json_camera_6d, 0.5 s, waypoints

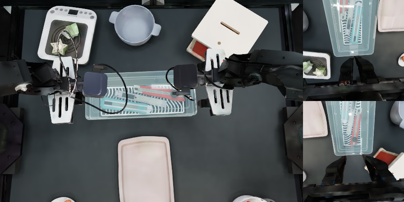R 126 -26 616, -28 16 95, -5 -99 15, 54. L -185 -10 618, 23 15 96, 5 99 -16, 0. Camera 697, -1 -16 -99
{"right": {"position": [0.126, -0.026, 0.616], "rotation": [-0.959, 0.009, -0.284, -0.054, -0.987, 0.151], "gripper": 0.054}, "left": {"position": [-0.185, -0.010, 0.618], "rotation": [0.971, -0.087, -0.224, 0.050, 0.985, -0.164], "gripper": 0.000}}

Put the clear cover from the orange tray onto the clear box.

{"right": {"position": [0.118, -0.026, 0.622], "rotation": [-0.952, -0.007, -0.305, -0.044, -0.986, 0.159], "gripper": 0.054}, "left": {"position": [-0.175, -0.010, 0.621], "rotation": [0.963, -0.092, -0.253, 0.048, 0.983, -0.175], "gripper": 0.000}}
